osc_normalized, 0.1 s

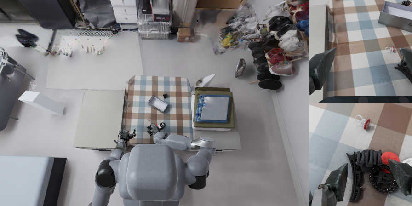R 345 16 65, 45 23 -87, 44 -90 -1, 61. L 311 201 230, 82 -15 -55, -17 -99 1, 88. Camera 63 1 1528, 34 0 -94, 3 -100 1

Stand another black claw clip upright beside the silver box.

[0.026, 0.015, -0.053, 0.000, 0.000, 0.000, -0.41, 0.000, 0.000, 0.000, 0.000, 0.000, 0.000, -1.00]
